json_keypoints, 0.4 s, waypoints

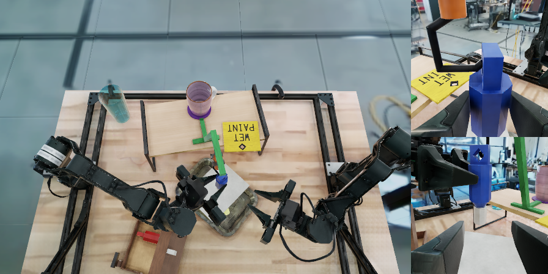R -106 -123 219, 48 88 0, 88 -48 0, 41. L -66 -23 250, 63 -75 -20, -77 -64 -1, 32. Camera -312 4 1072, 43 1 -91, 1 -100 -1
{"right": {"points": [-164.1, -228.7, 219.8, -133.1, -108.8, 219.2, -79.7, -138.2, 219.4]}, "left": {"points": [-141.5, 66.8, 273.8, -85.4, -39.7, 249.8, -45.8, -6.4, 250.5]}}

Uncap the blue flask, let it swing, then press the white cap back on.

{"right": {"points": [-164.0, -228.9, 220.0, -132.6, -109.2, 218.9, -79.6, -138.4, 219.4]}, "left": {"points": [-135.0, 72.0, 273.9, -75.2, -31.3, 250.0, -44.1, -5.5, 250.6]}}
